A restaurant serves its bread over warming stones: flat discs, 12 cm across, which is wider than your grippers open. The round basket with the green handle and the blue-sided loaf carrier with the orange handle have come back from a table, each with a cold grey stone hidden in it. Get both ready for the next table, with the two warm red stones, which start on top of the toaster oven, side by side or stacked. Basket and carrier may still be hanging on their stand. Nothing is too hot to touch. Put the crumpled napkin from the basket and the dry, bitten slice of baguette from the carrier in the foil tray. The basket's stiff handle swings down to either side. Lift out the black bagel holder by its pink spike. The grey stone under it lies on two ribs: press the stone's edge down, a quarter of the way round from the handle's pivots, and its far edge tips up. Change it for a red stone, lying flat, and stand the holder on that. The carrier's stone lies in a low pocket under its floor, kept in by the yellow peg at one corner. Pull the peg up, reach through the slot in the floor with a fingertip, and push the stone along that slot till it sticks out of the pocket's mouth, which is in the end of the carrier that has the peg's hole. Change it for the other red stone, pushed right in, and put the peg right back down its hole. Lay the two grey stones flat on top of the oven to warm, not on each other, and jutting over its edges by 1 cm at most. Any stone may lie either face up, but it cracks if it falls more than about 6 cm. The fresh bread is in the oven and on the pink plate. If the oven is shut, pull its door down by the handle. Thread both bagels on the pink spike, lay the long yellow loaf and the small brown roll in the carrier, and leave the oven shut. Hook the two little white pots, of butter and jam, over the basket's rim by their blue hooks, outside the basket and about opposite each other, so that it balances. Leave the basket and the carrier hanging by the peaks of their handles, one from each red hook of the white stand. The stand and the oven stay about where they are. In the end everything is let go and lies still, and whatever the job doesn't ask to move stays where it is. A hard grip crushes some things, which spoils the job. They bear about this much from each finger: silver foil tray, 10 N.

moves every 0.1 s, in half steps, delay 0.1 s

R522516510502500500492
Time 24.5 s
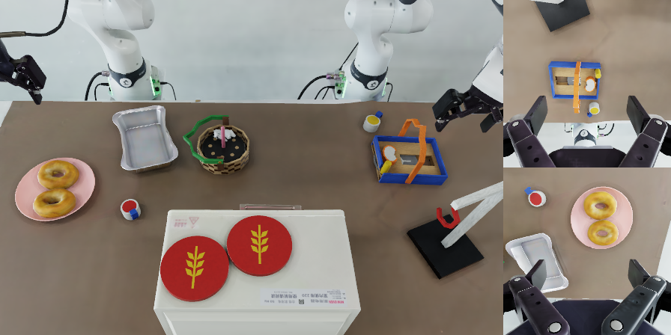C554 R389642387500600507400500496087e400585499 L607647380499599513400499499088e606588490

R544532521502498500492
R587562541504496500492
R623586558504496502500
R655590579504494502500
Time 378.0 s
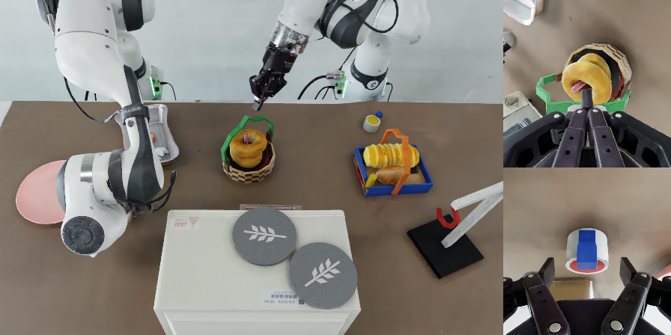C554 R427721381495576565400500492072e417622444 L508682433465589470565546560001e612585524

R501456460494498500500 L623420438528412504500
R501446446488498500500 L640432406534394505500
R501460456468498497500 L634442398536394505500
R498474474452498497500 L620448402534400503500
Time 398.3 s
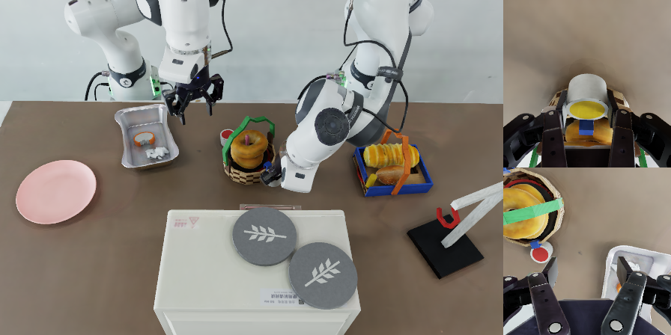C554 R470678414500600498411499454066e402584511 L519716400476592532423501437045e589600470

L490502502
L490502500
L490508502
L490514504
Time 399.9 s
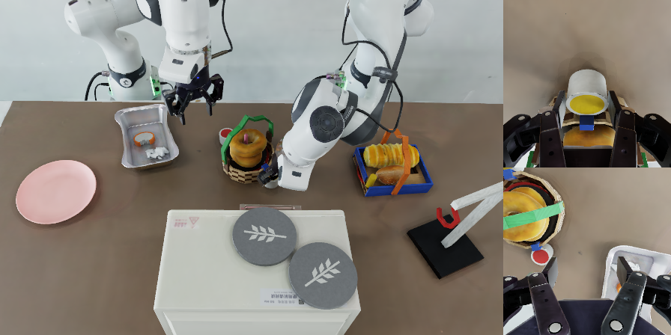C554 R470678414500600498411499454066e402584511 L517720402476592530423501436063e588600471

L504486486
L514458474
L529420462
L543392459
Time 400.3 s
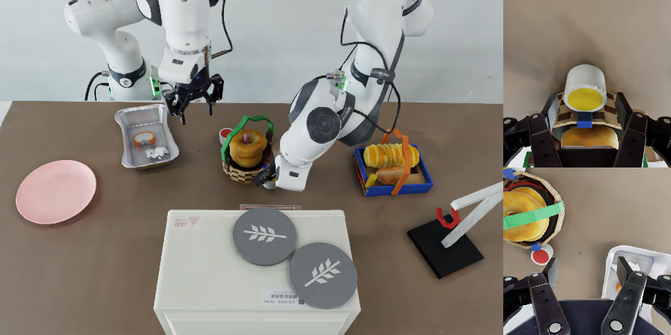C554 R470678414500600498411499454066e402584511 L516719401476592530423501436066e588600471

L581386465500510500479
L612392476498518498479
L654408489496530498480
L684422497494538496495
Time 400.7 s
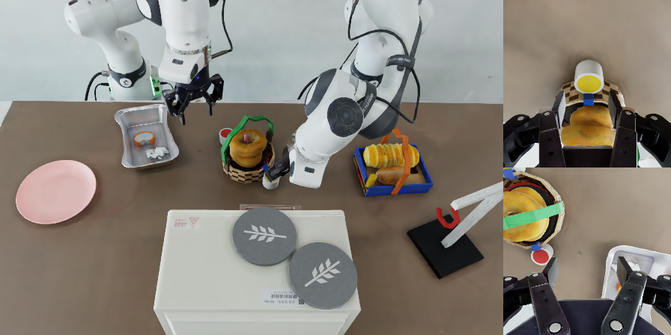C554 R470678414500600498411499454066e402584511 L527704395476592531420500439045e592597474

L702430505494542496500
L710436512492544496500
L710438518492544496500
L708436522492546494500
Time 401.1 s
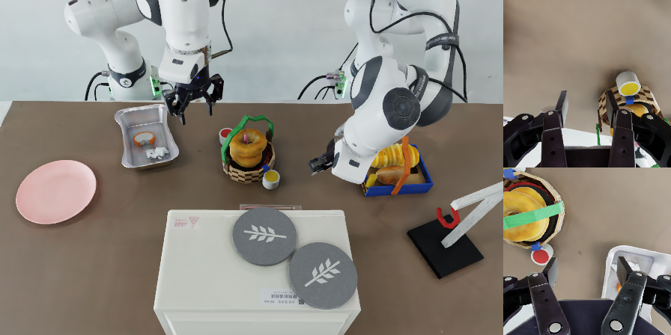C554 R470678414500600498411499454066e402584511 L554696393481593533410498456046e598593480

L706436523494546494500
L704434523494546494500
L688440523494542494500
L672444523496538496500
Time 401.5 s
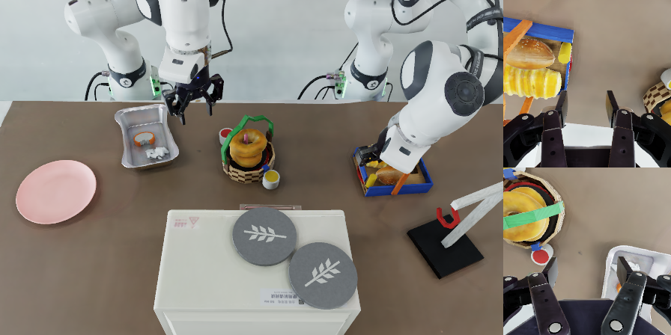C554 R470678414500600498411499454066e402584511 L582688393489594532403497476046e603590485

L634456524498530496500
L604464524498524494500
L568474521500518494500
L542480521500512494500
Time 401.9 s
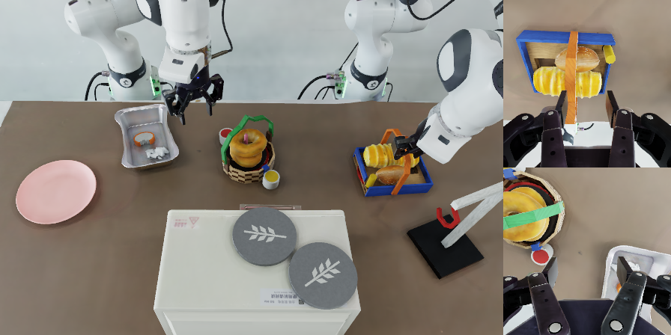C554 R470678414500600498411499454066e402584511 L597684394492594532401496485046e605589488

L530484521500510494500
L530484519500508494500
L530484519500508494500
L528484518500508494500
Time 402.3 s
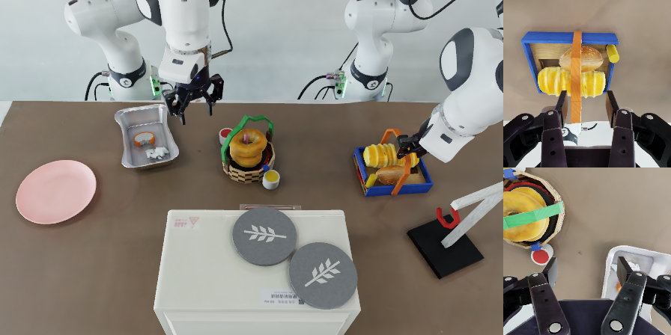C554 R470678414500600498411499454066e402584511 L598684394493595532401497488046e605589489

L524486518500506496500
L518488514
L510494510
L504500504
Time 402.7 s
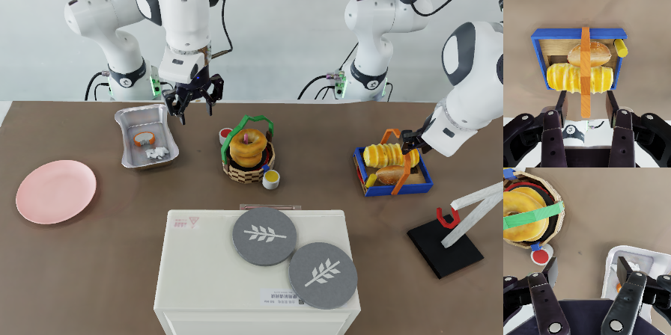C554 R470678414500600498411499454066e402584511 L601682396496595532400499490046e605588491

hold
L498504498
L498504496
L498502494
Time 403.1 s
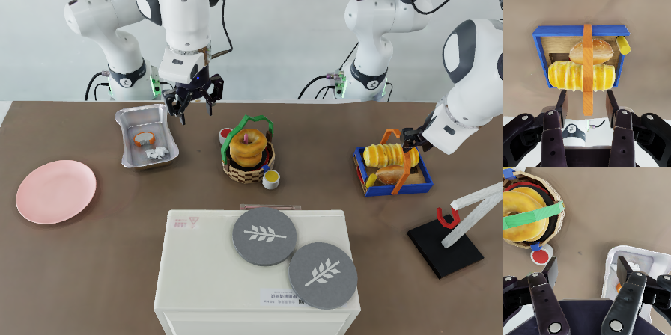C554 R470678414499600498411499454066e402584511 L601682397496595532400499491046e605588492

L498502494
L498502494
L498502494
L498502494
L498502494
L498518500
L498534506
L496552512
L496566518
L496562520
L496556518
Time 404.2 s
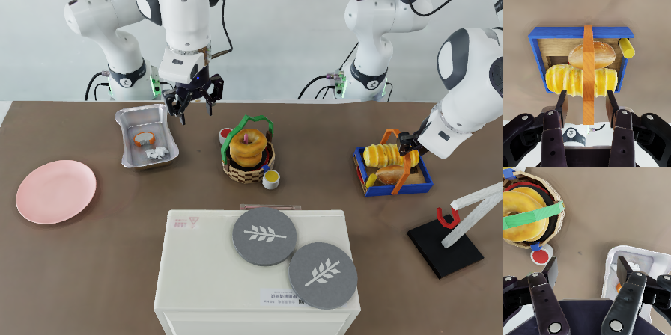C554 R470678414499600498411499454066e402584511 L601689399496595532400499491046e605588492

L496536512
L496520506
L494508502
L494502500
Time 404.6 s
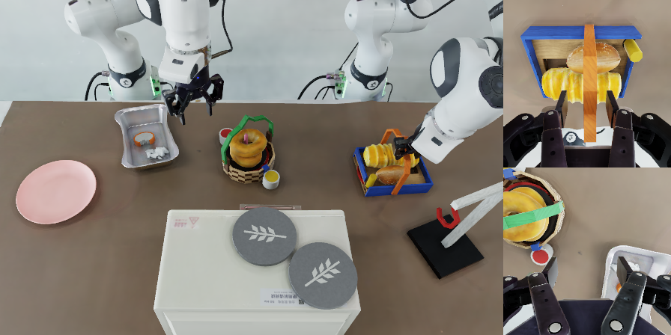C554 R470678414499600498411499454066e402584511 L601693401496594532400499491046e605588492

L496502500500500500460
L496502500500498500460
L498502500500498500460
L498500500500498500470
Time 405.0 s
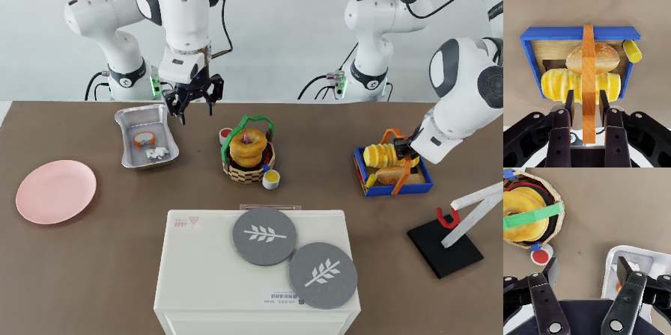C554 R470678414499600498411499454066e402584511 L601693401496595532400499491023e605588492

L498500502500498500486
L498500502500498500486
L498476502500498500485
L498452502
L500418500
L500384502
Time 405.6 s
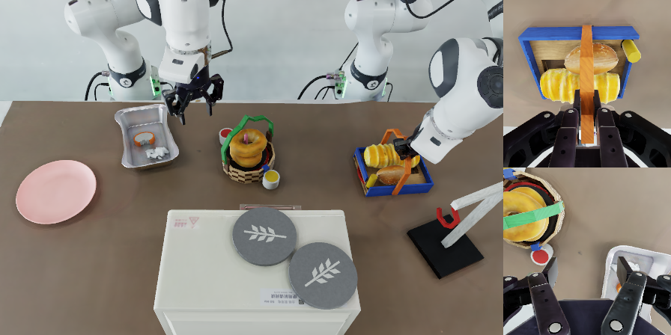C554 R470678414499600498411499454066e402584511 L601692400496595532400499491015e605588492

L514360498500480500490
L530352495500462498490
L556366489500434500490
L572382485500416502490
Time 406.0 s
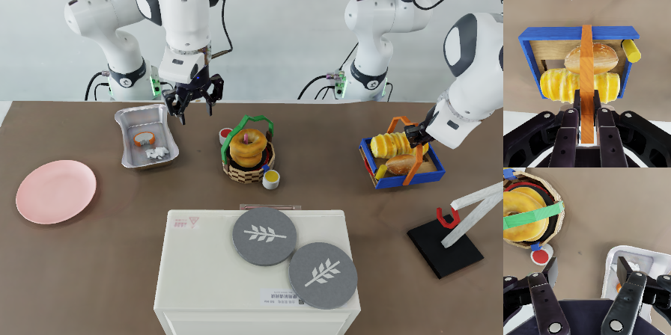C554 R470678414499600498411499454066e402584511 L604676399494595531403501477015e606587495

L584406479502404504490
L590420478502400504490
L592436476504398504490
L592448474504398504490
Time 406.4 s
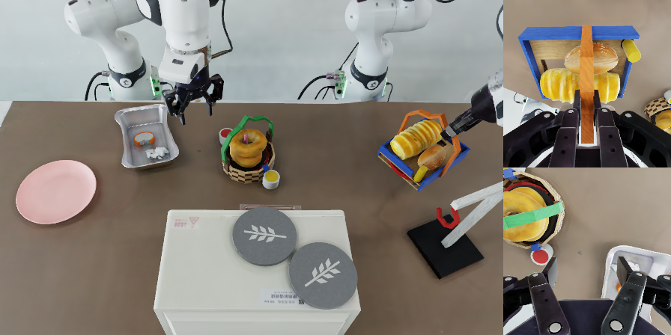C554 R470678414499600498411499454066e402584511 L619666396481595523426501433015e609587497

L595462470504398506490
L599472464502398506490
L601486458500398504490
L601496454500398504490
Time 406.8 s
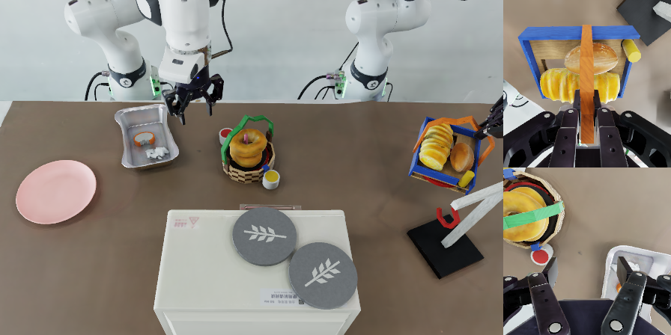C554 R470678414499600498411499454066e402584511 L635664393471595511470502405015e612587497

L597510456500398504490
L593520458500400506490
L579522455500416506490
L567518453500432506490
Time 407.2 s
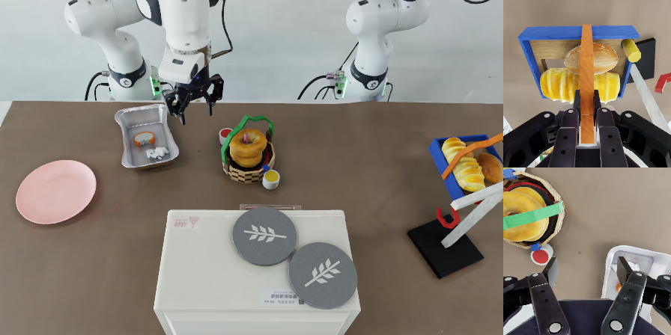C554 R470678414499600498411499454066e402584511 L649668388471596497515502401015e615587495

L545508449498456506490
L531500447498474506490
L517488456498486506490
L511480464498492504490
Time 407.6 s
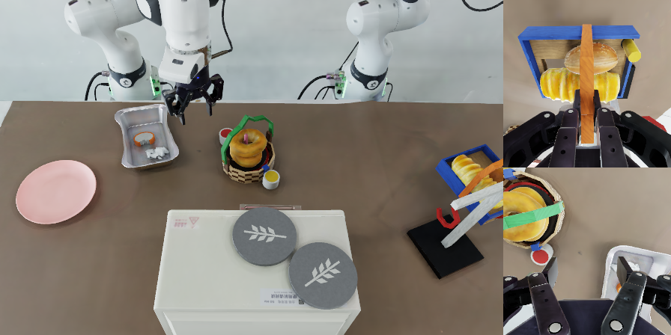C554 R470678414499600498411499454066e402584511 L656673383471595491536502407015e616588492

L508474472496494504490
L504472478496496504490
L504472482496496504490
L502474482496496506490
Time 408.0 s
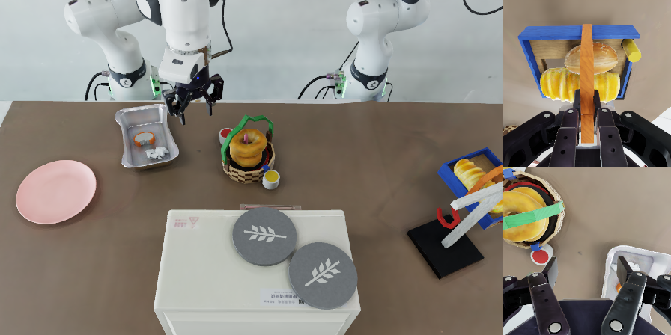C554 R470678414499600498411499454066e402584511 L657673381472595491537502407015e617589490

L504478486498496504490
L502486492
L500494498
hold
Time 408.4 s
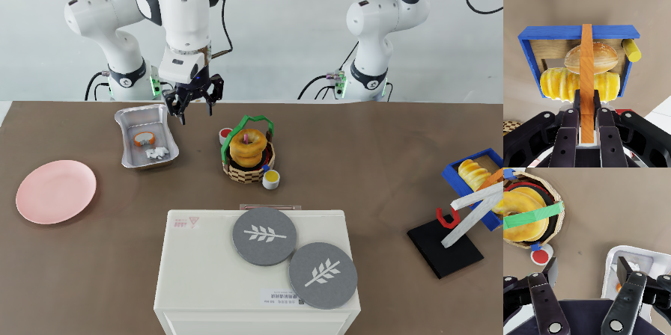C554 R470678414499600498411499454066e402584511 L657670379471595489539501408015e617589490

hold
hold
hold
hold
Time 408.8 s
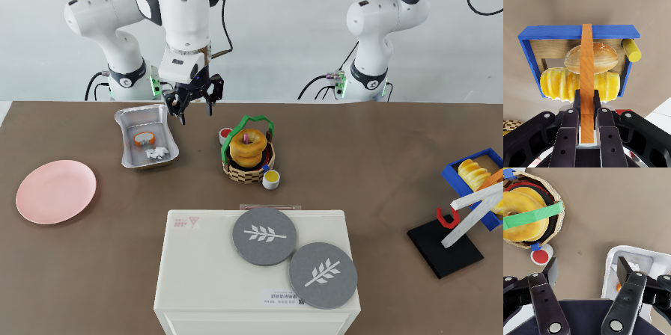C554 R470678414499600498411499454066e402584511 L657670379470595489539502408015e618590489

hold
R478496496500506500500 L504498490500502502490
R456492491500510500500 L508498476
R408482482500520500500 L515500466498504504490
R368472478500528500500 L519504458
R336462479500536498500 L521508456
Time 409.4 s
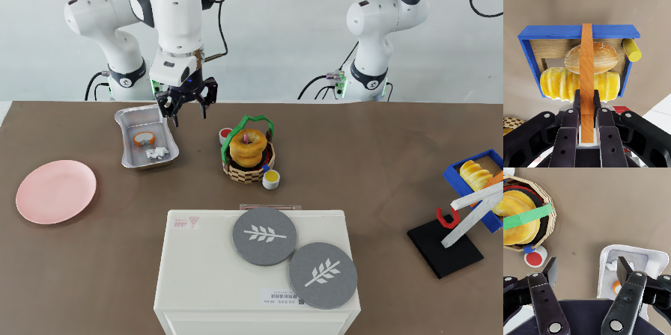C554 R464678411499600498409498459066e402584511 L658669377469594489539502408015e619591487

R322456483500538498500 L521508456
R318458491498538498500 L521506458
R322462495498538498500 L519504462
R328466499498538498500 L514502474
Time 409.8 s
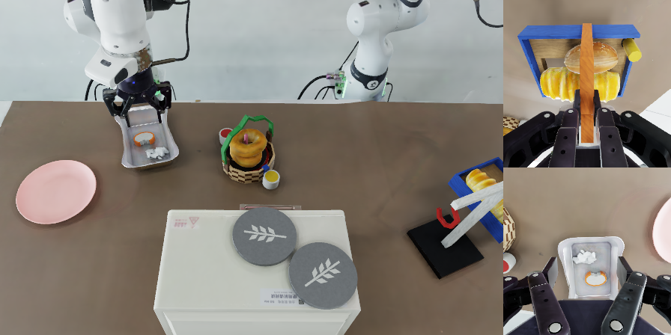C554 R435671403498600499402498482066e398585515 L660670370468594489539503408015e621594481

R332470499500538498500 L510502484
R350474499500534498500 L506500492
R368474498500530498500 L502500498
R406476500500522498500 L502510498
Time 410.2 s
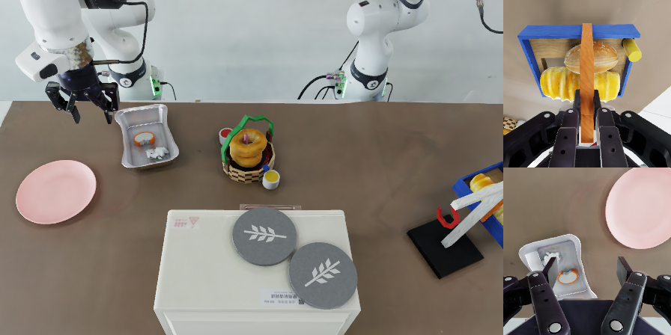C554 R412668401498600499400498499066e396585518 L661670368468594489539503408015e622595478

R434478503500516498500 L502520496
R466484507500508498500 L502528496
R486490510 L504536496
R496494510 L504536496
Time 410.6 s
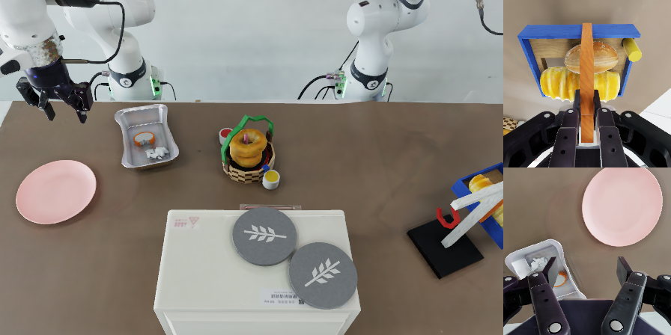C554 R402665399498600499400498508066e395585519 L661672368467594490538503408015e622595478

R498496512 L504534498
R498496512 L502524498
R498496510 L500516500
R498496508 L500510502
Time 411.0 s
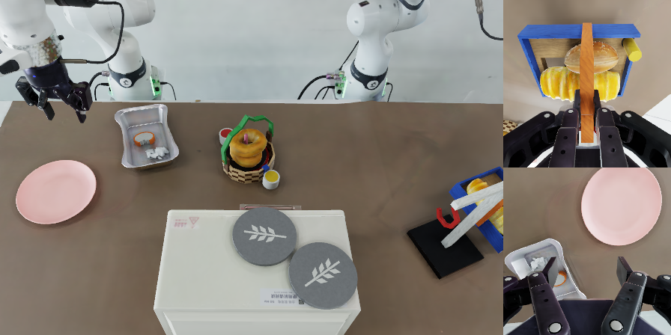C554 R401665400498600500400498508066e395585519 L662676368467594491538504408015e623596476

R500496508 L500508502
R502496506 L500508502
R504498506 L500508504
R504500504 L498506506
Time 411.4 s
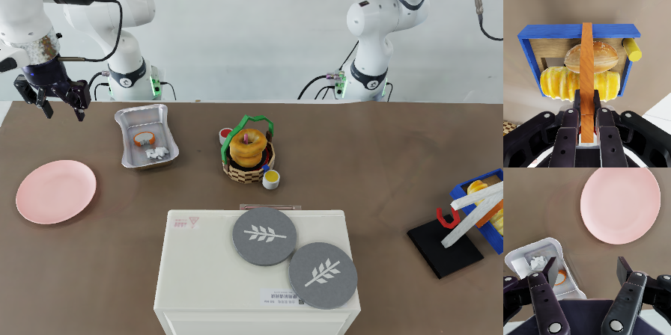C554 R401664400498600499400498508066e395585519 L662676367467594489537502407015e623596476

R502504502 L498506510
R500506502 L496506510
R500506502 L496504508
R500506502 L498504506
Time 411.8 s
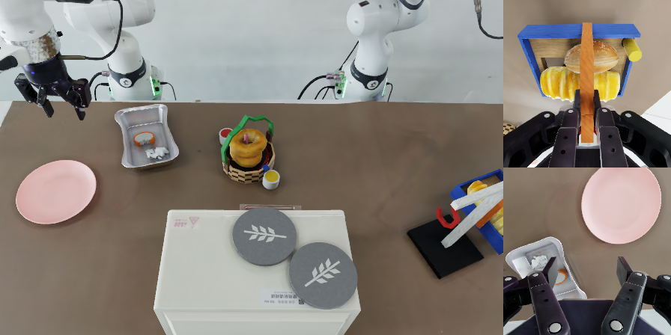C554 R401664400498600500400499508066e395585520 L662676368468594489537501407015e622596477

R500504500 L500504502
hold
hold
hold
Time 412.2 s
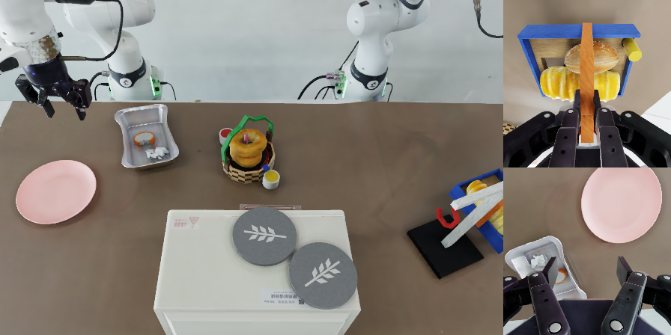C554 R401665401498600500400499508066e395585520 L662676368468594488537501407015e622595478

hold
hold
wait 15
L502502500502500500514
L502504500502500500509
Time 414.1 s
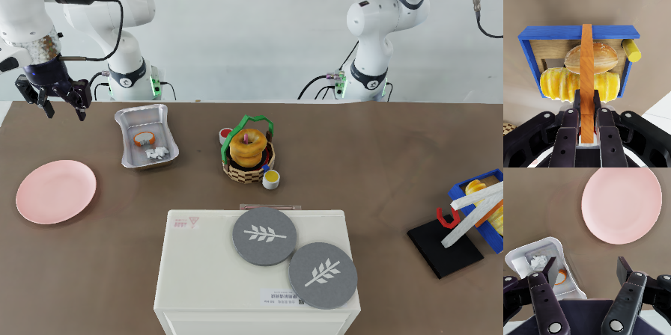C554 R401665400499600499400499508066e395585520 L661677368468594489537502407015e622596477

L502502500502500500509
L502498496
L502488494
L502482492
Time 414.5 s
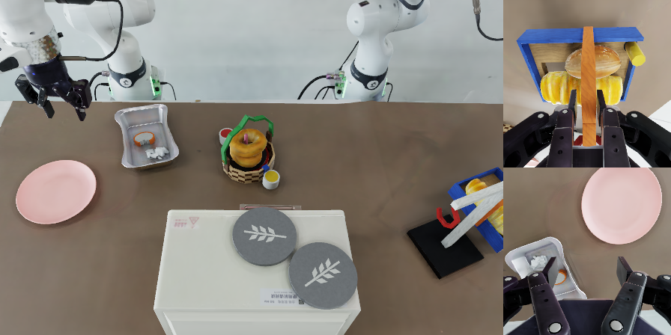C554 R401665400499600499400499508066e395585520 L661679369468594491536504407024e622596476

L502482494496498500521
L500486496496498500521
L512472502498498500521
L522456508498498500509
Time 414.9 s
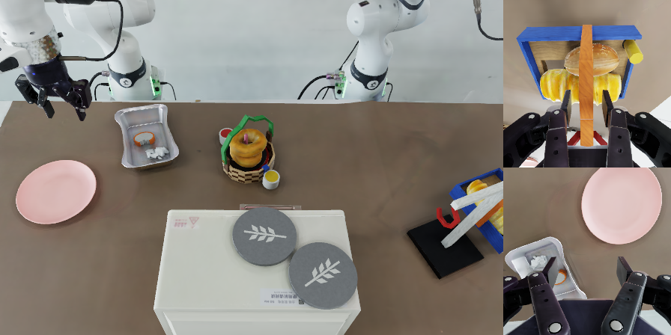C554 R401665400499600499400499508066e395585520 L662678368468594490537502407041e623596476

L534436519
L542422527500502500500
L535416549500512500500
L527416568498522498500
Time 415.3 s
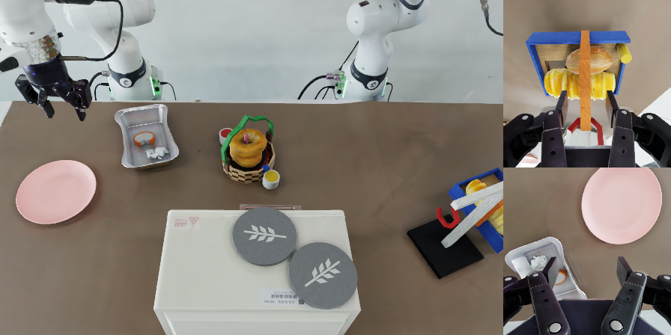C554 R401665400499600499400499508066e395585520 L667669370468594490537502407045e623596478

L504414606496540496500
L484412636494554494500
L441418649494568492500
L403430652492576492500
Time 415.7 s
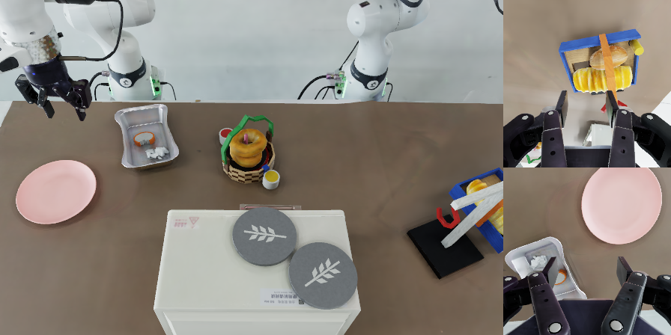C554 R401665400499600499400499508066e395585520 L669654385470595497512501401045e621592486

L354460630492580492500
L320484605492580492500
L301506585492578492500
L299516575492576492500
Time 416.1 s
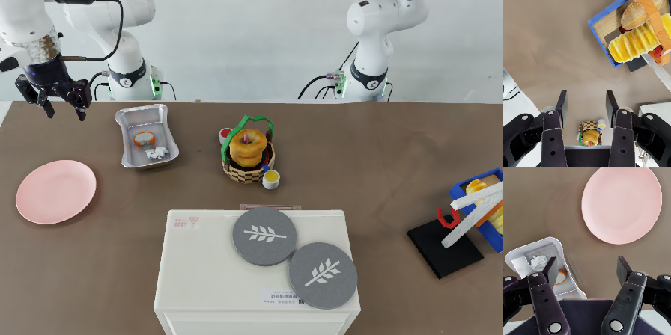C554 R401665400499600499400499508066e395585520 L647646400474596506472498404045e613586503

L307520571492576492500
L315520567490574492500
L321520565488574490500
L323518563488574490500
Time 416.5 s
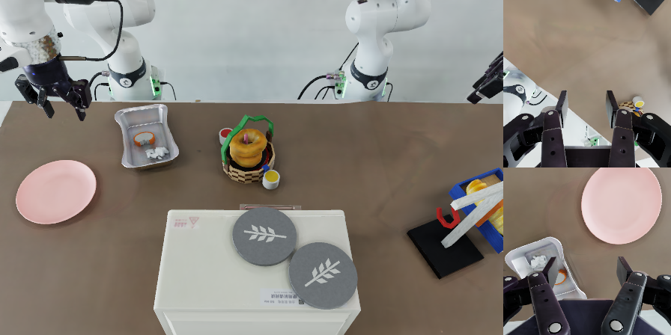C554 R401665400499600499400499508066e395585520 L616647408479597513438497422045e606585515

L325518561488574490500
L325516559486574490500
L329516557486574490500
L331516557486574490500
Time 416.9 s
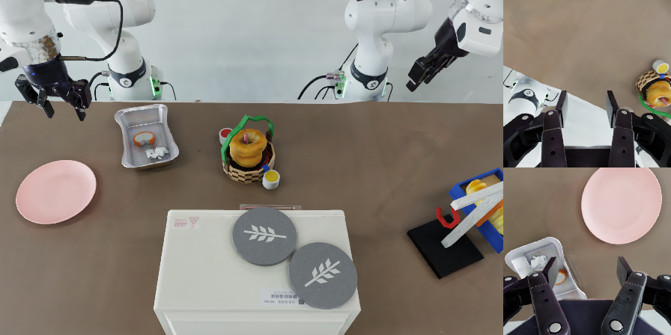C554 R401665400499600499400499508066e395585520 L591647415487598516415497447045e604585523

L331520551488574490500
L331524545488576492500
L331536531488576492500
L332548517490578492500
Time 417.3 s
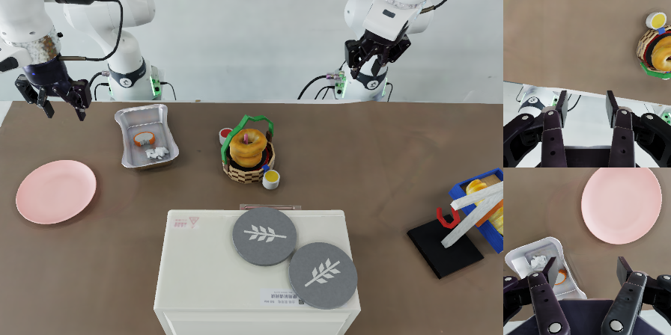C554 R401665400499600499400499508066e395585520 L563648423496599515402499482045e602585526

L332566495492578492500
L330580477494578492500
L329588461496578494500
L327592451498578494500
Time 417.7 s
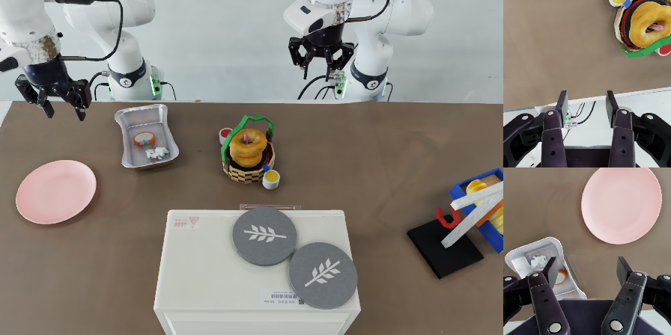C554 R401665400499600499400499508066e395585520 L535657425507599508404504527045e598585517

L325594447498578494500
L321594447498578496500
L331584453500572498500
L343576457500564498500
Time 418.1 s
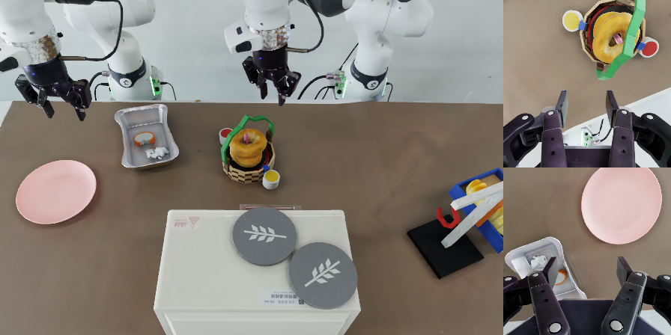C554 R401665400499600499400499508066e395585520 L511671419513599502421509561045e590588500

L377556464500550500500
L404540470500538500500
L440520481500524502500
L464506487500514502500
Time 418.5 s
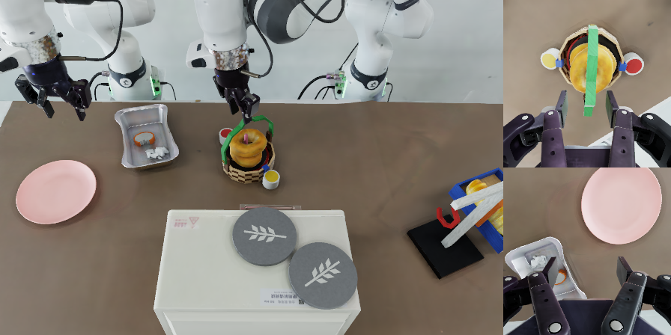C554 R401665400499600499400499508066e395585520 L496679416515599500436510576045e582593487

L480498494500508502500
L488494498500506502500
L492496500
L492500502
